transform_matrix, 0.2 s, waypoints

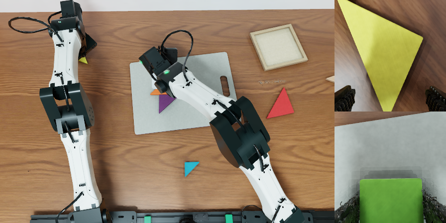R 476 57 27, 52 -2 -85, -2 -100 1, 47. L 570 377 35, 25 26 -93, 74 -67 2, 57. Camera 31 35 895, 34 3 -94, 0 -100 -3
right matrix: 0.854 -0.018 0.520 0.476 -0.011 -1.000 -0.016 0.057 0.520 0.008 -0.854 0.027; gripper: 0.047
left matrix: 0.623 0.740 0.254 0.570 0.693 -0.673 0.258 0.377 0.362 0.015 -0.932 0.035; gripper: 0.057

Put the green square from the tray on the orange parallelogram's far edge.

right matrix: 0.863 -0.016 0.505 0.471 -0.014 -1.000 -0.008 0.057 0.505 0.000 -0.863 0.025; gripper: 0.037
left matrix: 0.638 0.734 0.234 0.568 0.690 -0.679 0.249 0.375 0.342 0.002 -0.940 0.019; gripper: 0.058
